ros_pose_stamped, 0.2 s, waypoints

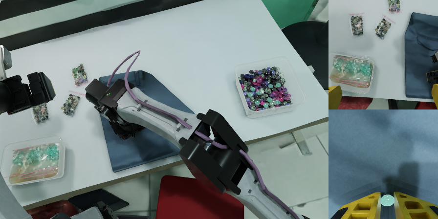R 282 192 38, 12 8 -99, 56 -83 0, 13. L 239 372 304, 43 19 -88, 38 -92 -1, 94. Camera 3 -3 725, 45 14 -88, 6 -99 -12
right_pose: {position: {x: 0.2816, y: 0.1923, z: 0.0377}, orientation: {x: -0.954, y: -0.290, z: -0.070, w: 0.019}}
right_gripper: {position: 0.0133}
left_pose: {position: {x: 0.2386, y: 0.3722, z: 0.3041}, orientation: {x: -0.952, y: -0.188, z: -0.236, w: 0.051}}
left_gripper: {position: 0.0944}

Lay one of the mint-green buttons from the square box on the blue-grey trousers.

right_pose: {position: {x: 0.2819, y: 0.1931, z: 0.0421}, orientation: {x: -0.954, y: -0.289, z: -0.074, w: 0.020}}
right_gripper: {position: 0.0268}
left_pose: {position: {x: 0.2386, y: 0.3722, z: 0.3042}, orientation: {x: -0.951, y: -0.193, z: -0.236, w: 0.052}}
